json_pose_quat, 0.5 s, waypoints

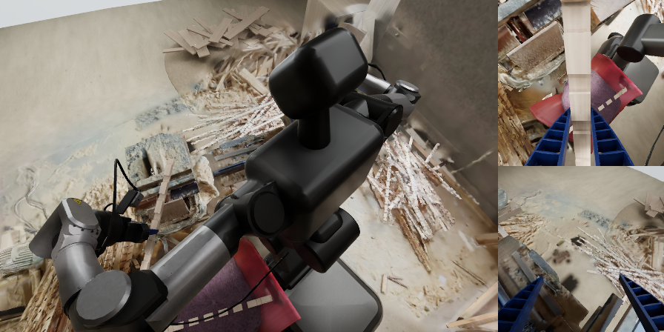R 447 -400 216, 75 31 -59, 43 -90 7, 102. L 232 415 242, -6 -42 -91, -80 -53 29, 25. Camera -149 340 1017, 39 -35 -85, -67 -74 0
{"right": {"position": [0.447, -0.400, 0.216], "rotation": [0.070, -0.866, -0.210, -0.448], "gripper": 0.102}, "left": {"position": [0.232, 0.415, 0.242], "rotation": [0.205, 0.871, -0.440, 0.071], "gripper": 0.025}}

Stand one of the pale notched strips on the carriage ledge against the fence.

{"right": {"position": [0.486, -0.223, 0.188], "rotation": [0.097, -0.799, -0.376, -0.459]}, "left": {"gripper": 0.000}}
